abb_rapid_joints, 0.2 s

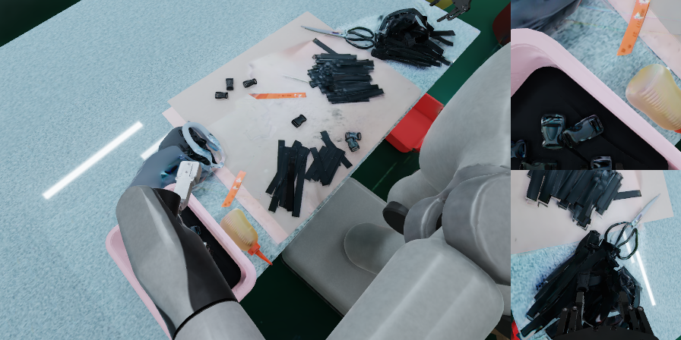R joints -70 59 67 -98 16 -13 66, 292 -499 172, 46 37 -81, 88 -29 37, 45. L joints -108 85 129 -98 -19 49 -64, 291 481 92, -8 2 -100, -76 -65 5, 36. Camera 126 444 795, 28 -28 -92, -71 -70 0
T_ROB_R: MoveAbsJ [-70.1,58.5,66.5,-97.8,15.8,-13.3,65.5], vmax, fine, tool0;
T_ROB_R: g_MoveTo 44.8;
T_ROB_L: MoveAbsJ [-107.8,85.0,128.9,-97.6,-19.1,48.8,-63.5], vmax, fine, tool0;
T_ROB_L: g_MoveTo 35.6;

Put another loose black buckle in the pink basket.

T_ROB_R: g_MoveTo 46.0;
T_ROB_L: MoveAbsJ [-107.9,84.8,128.8,-97.6,-19.0,48.7,-63.6], vmax, fine, tool0;
T_ROB_L: g_MoveTo 39.5;
